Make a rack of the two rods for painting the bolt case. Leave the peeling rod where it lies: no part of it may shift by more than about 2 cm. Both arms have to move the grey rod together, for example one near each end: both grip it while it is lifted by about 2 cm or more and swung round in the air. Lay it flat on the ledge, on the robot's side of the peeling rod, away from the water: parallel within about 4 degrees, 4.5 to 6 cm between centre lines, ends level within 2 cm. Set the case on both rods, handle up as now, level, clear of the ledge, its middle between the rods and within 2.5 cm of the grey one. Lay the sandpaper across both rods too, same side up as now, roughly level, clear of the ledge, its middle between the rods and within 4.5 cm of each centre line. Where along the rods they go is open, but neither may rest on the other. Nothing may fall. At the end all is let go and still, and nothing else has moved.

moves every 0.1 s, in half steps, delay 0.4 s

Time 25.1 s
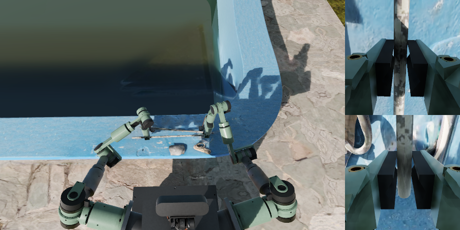C560 R558833402500600501496499600012e591790347 L460832398501600500505500400011e403776353

R517502499500506500490 L517498521500506500490
R514502500500506500490 L514498519500506500490
R508500498 L510500514
R506508499 L506506509
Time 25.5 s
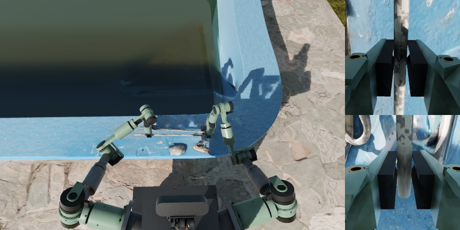C560 R561833402500600501502499600012e592791345 L463832403501600500500500400011e407772355

R506514499 L506512506
R506516499500502500490 L506514506500502500490
R506514499 L506514506
R504512501 L504512505
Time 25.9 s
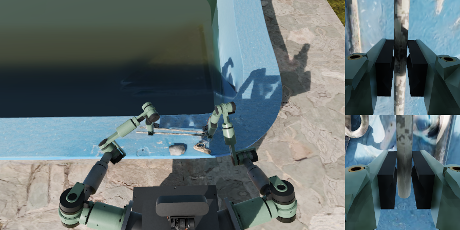C560 R563834401500600501505499600012e593792345 L465832406500600500496500400011e410770357

R504510501 L504510505
R503510499 L502510504
R503510499500502500490 L502508504500502500490
R503508499 L502508504
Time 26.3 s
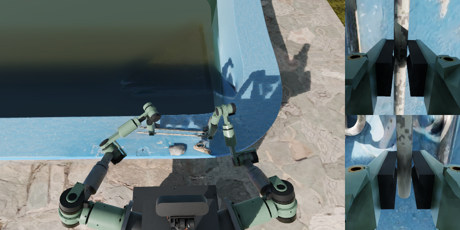C560 R565836401500600501506499600012e594793344 L466835407501600500495500400011e411770356

R503508499 L501508503
R502504501 L501504503
R500504500 L501504503
R500506500 L500506500
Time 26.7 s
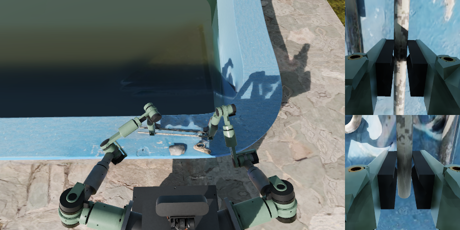C560 R565838401500600501507499600012e594794343 L467837408501600500494500400011e412770356

R500506500 L500506500
R500506500 L500506500
R501504498 L500504500
R501504498 L500504500
